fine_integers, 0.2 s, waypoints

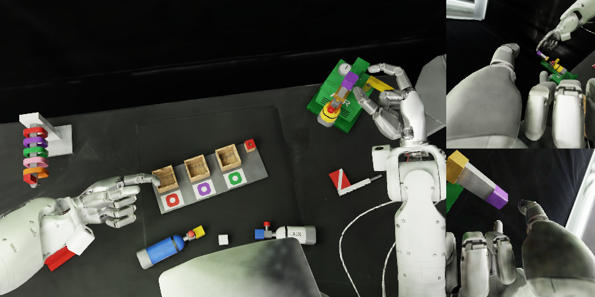R 501 -322 309, 73 68 -1, -68 73 0, 42, tips -55 -69 201, -53 -122 200, -27 -76 100, -7 -79 93, 14 -82 85. L 385 144 230, -23 -86 46, 31 -52 -80, 56, tips -52 63 198, -51 129 199, -26 77 98, -6 78 94, 16 80 88. Camera 170 25 1028, 32 -6 -94, -18 -98 0
50132,-32187,30891,-5906,14971,5889,4236,-5527,-6917,20082,-5282,-12158,20039,-2737,-7605,9980,-703,-7871,9257,1389,-8195,8457,38530,14352,22983,5353,14565,-25521,5635,-5173,6287,19811,-5074,12947,19856,-2579,7718,9849,-554,7832,9399,1591,8042,8821

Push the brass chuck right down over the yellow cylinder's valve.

50232,-32072,31164,-6091,14816,6032,4230,-5528,-6916,20082,-5283,-12160,20040,-2737,-7606,9980,-703,-7872,9256,1391,-8193,8459,38543,14344,22980,5358,14581,-25503,5868,-5166,6305,19810,-5063,12918,19854,-2578,7716,9851,-554,7832,9399,1592,8041,8822
